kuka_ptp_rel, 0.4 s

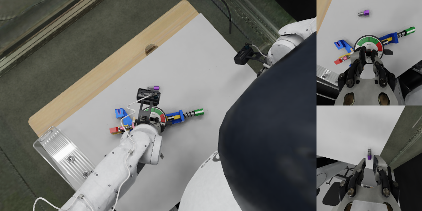R joints -43 -11 -6 -100 -2 8 40, 168 -382 54, -12 16 -98, 18 -97 -18, 21. L joints 37 -59 6 -101 34 28 -42, 305 18 107, 27 -33 -90, -75 -66 2, 14. Camera 189 84 1082, 14 -12 -98, -63 -78 0

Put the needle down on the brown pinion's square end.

R: GRIP(21.1)
L: PTP_REL {A1 0.43, A2 -0.45, A3 0.11, A4 1.12, A5 0.10, A6 -0.39, A7 0.69}
L: GRIP(0.0)
